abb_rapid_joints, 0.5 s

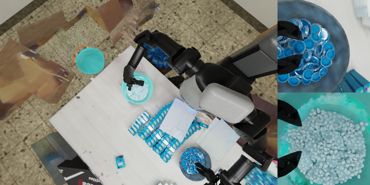R joints 19 -64 8 -98 43 -21 61, 257 -447 54, 0 -1 -100, 82 57 0, 71. L joints 2 57 0 -78 14 49 -57, 345 539 80, 20 -27 -94, -39 -90 18, 40. Camera 361 -219 1190, -10 -10 -99, -72 69 0
T_ROB_R: MoveAbsJ [19.4,-64.0,7.5,-97.5,42.6,-21.2,61.2], vmax, fine, tool0;
T_ROB_R: g_MoveTo 70.8;
T_ROB_L: MoveAbsJ [2.0,57.4,0.2,-78.4,13.7,49.3,-56.8], vmax, fine, tool0;
T_ROB_L: g_MoveTo 39.6;

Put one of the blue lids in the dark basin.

T_ROB_R: MoveAbsJ [17.9,-62.7,9.2,-96.3,43.8,-21.4,60.9], vmax, fine, tool0;
T_ROB_R: g_MoveTo 29.7;
T_ROB_L: MoveAbsJ [1.2,56.3,-0.7,-75.7,13.3,46.7,-56.8], vmax, fine, tool0;
T_ROB_L: g_MoveTo 59.6;
